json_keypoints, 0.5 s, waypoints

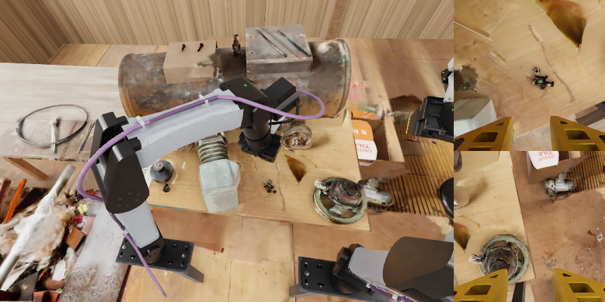R 254 -350 297, 43 -10 -90, -20 -98 1, 29. L 257 -31 158, 16 -17 -97, -38 -92 10, 24. Camera -90 -20 694, 54 14 -83, 14 -99 -7
{"right": {"points": [202.7, -338.4, 404.6, 259.3, -325.9, 296.7, 249.4, -374.2, 297.2]}, "left": {"points": [237.1, -11.0, 274.9, 248.6, -51.5, 160.5, 265.0, -11.3, 156.2]}}

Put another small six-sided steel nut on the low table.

{"right": {"points": [202.6, -338.4, 405.0, 259.1, -325.8, 297.0, 249.3, -373.8, 297.4]}, "left": {"points": [245.9, -53.1, 204.4, 252.1, -86.7, 87.3, 267.2, -45.4, 84.6]}}
